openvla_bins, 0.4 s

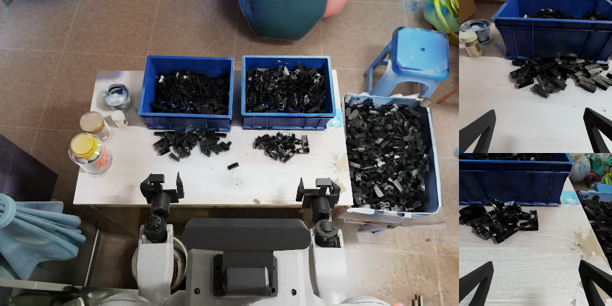R 288 95 1206, 3 -68 73, 100 1 -4, 89. L -217 78 1207, -1 -71 70, 100 -3 -2, 89. Camera 1268, -2 -38 -92

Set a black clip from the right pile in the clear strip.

127 121 135 125 119 104 95 145 124 134 126 135 152 97
